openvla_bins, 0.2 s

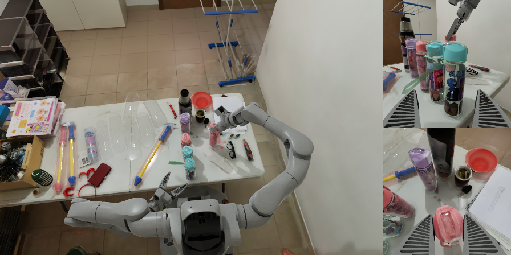R 145 -4 1468, -30 16 94, 77 -54 34, 59. L -82 306 1382, 54 -55 63, 83 47 -31, 115. Camera 1472, -1 -54 -84

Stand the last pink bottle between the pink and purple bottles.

112 126 129 128 128 127 111 128 128 128 128 128 128 244
